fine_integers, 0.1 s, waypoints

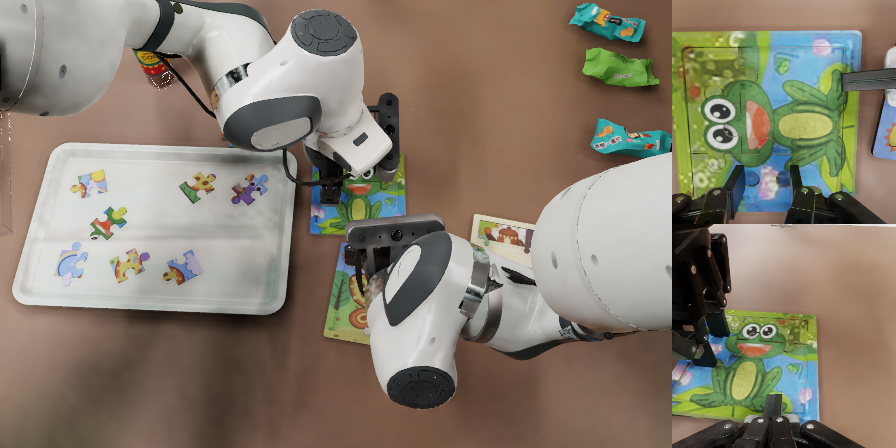R 393 -57 19, 78 9 -62, 11 -99 0, 0. L 463 23 18, 0 0 -100, -100 -2 0, 39. Camera 8 -14 861, 42 3 -91, 4 -100 -1
39307,-5652,1915,-27843,-1532,-13405,0,46261,2270,1835,22409,-21973,18,3933

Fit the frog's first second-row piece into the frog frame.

38974,-5744,182,-28024,-1542,-13075,0,46195,2356,1906,22615,-21804,-74,5246
